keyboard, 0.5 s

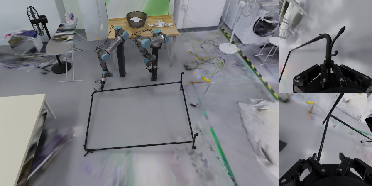R 214 1909 2137, 45 86 -23, 19 -34 -92, 88. L -634 2186 2136, -21 80 -56, 1 57 82, 22. Camera 1600, -1 72 69, 100 1 0

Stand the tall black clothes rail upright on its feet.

R> d2 f55 w10 e6 l2 L> x22
